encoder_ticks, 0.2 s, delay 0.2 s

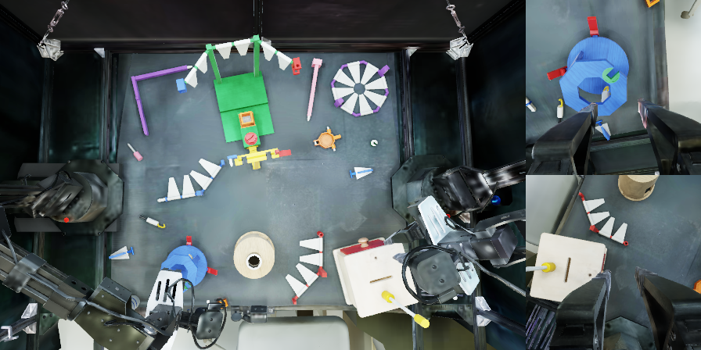R joints 26 -42 28 0 71 1, -109 -246 300, -23 48 -85, 90 44 0, 24. L joints -38 4 11 0 76 -30, -219 191 159, 1 0 -100, -99 15 -1, 41. Camera -20 6 857, 9 -2 -100, -1 -100 2
2342,1572,2368,2042,2857,2063,24,1620,2092,2170,2049,2914,1705,41

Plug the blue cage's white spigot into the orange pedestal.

2342,1572,2368,2042,2857,2063,24,1608,2077,2197,2047,2899,1693,40
